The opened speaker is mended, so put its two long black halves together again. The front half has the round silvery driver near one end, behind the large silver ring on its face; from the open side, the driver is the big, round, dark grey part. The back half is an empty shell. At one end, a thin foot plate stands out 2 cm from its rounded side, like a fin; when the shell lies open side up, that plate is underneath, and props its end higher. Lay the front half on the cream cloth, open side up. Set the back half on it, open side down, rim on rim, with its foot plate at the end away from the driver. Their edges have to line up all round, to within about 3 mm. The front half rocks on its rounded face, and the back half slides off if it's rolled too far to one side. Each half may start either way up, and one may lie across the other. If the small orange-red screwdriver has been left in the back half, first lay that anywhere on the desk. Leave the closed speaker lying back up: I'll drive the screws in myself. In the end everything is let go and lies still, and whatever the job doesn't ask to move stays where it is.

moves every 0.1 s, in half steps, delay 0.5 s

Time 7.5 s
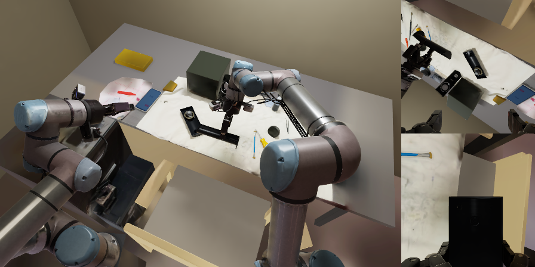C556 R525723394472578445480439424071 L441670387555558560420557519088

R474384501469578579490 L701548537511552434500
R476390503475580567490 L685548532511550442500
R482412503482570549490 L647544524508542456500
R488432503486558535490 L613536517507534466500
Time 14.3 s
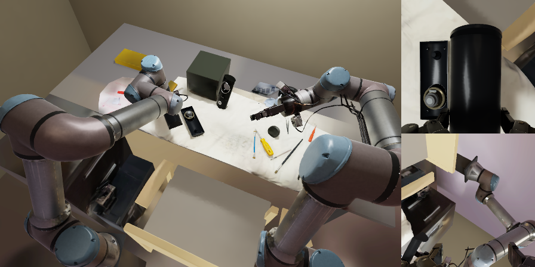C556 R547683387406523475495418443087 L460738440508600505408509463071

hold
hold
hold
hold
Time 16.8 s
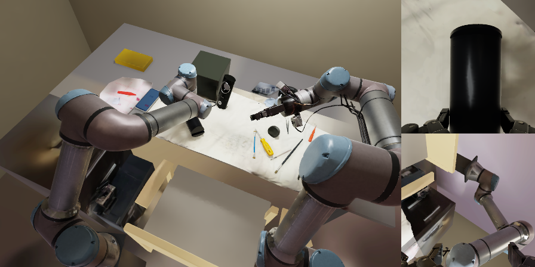C556 R547683387406523475495418443087 L488756444502600501408502462071

L502508498
L500508496
L500508496
L500508496
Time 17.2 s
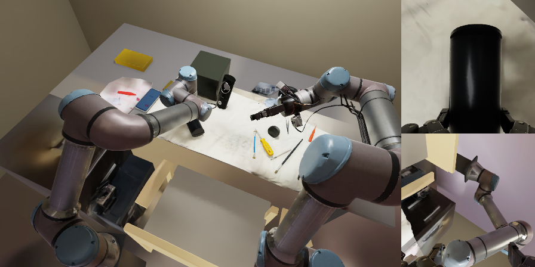C556 R547683387406523475495418443087 L488759445502600501408502462071

L500508496
L500506496
L500506494
L500506494
L500502494
L500498496
L500498494
L500498494
L500498494
L500498494
L500498496
L500498496
L500498496
L500498496
L500498496
hold
L500494498
L500488498
L500488496
L502488494
L502492496
L504498496
L502502496
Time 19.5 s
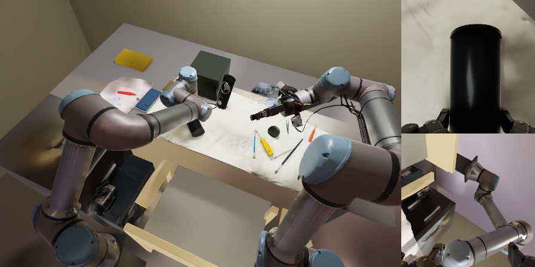C556 R547683387406523475495418443087 L488759445502600501408502462071

L502506498
L502504498
hold
hold
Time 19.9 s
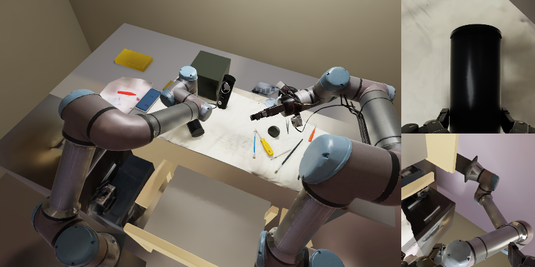C556 R547683387406523475495418443087 L488759444502600500408502462071

hold
hold
hold
hold
hold
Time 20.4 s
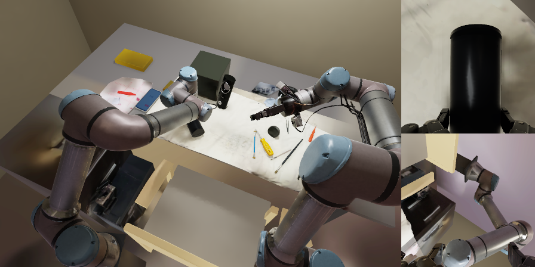C556 R547683387406523475495418443087 L488759444502600501408502462071

L500502498500500500518
L500502498500500500518
L500502498500500500518
L500502496500500500518
L500500498500500500514
hold
L500490498
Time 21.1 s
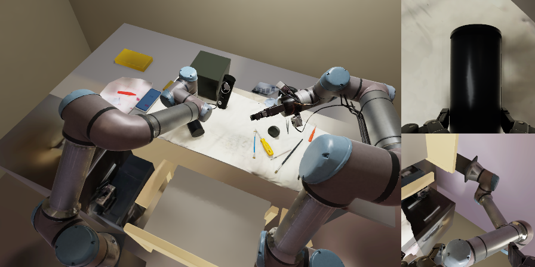C556 R547683387406523475495418443087 L488759444502600501408503462071

L500482498
L500458498
L500434500
L498398502
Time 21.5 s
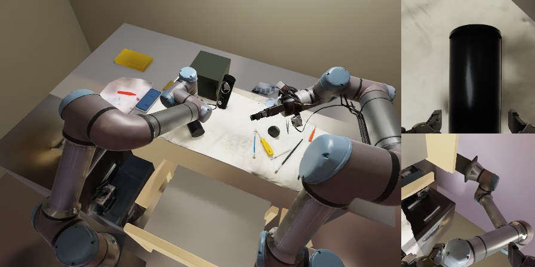C556 R547683387406523475495418443087 L488760444502600501408502462088

L498368504
L496354506
L494350506
L494370506
L494392506
L496426504
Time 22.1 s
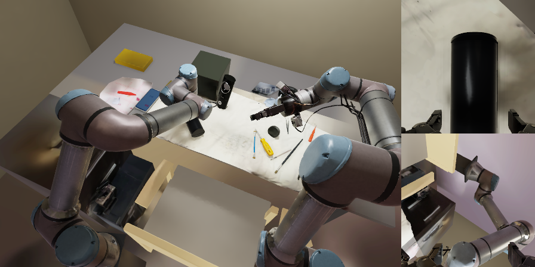C556 R547683387406523475495418443087 L488752444502600501408502462088

L496452504
L496472502
L498482502
L498488502
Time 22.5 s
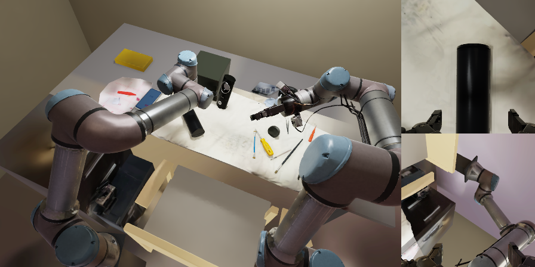C556 R547683387406523475495418443087 L488735444502600501408502462088

L498492502
L500496502
hold
hold
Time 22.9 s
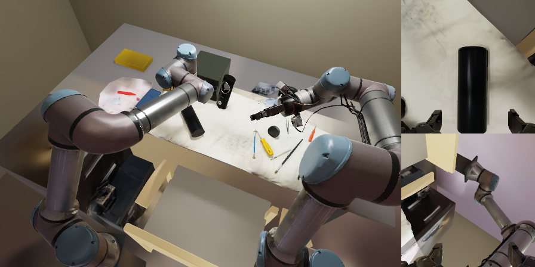C556 R547683387406523475495418443087 L488730444502600501408502462088

hold
hold
hold
hold
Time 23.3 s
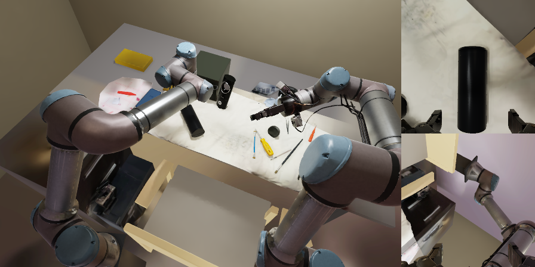C556 R547683387406523475495418443087 L487729445502600501408502462088

hold
hold
hold
hold
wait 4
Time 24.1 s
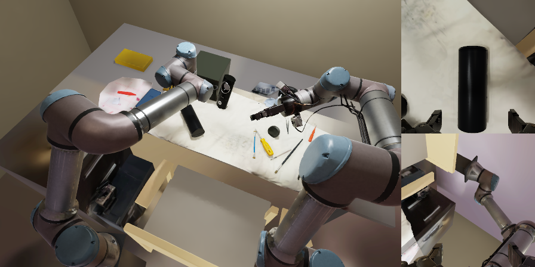C556 R547683387406523475495418443087 L487729445502600501408503462088

done
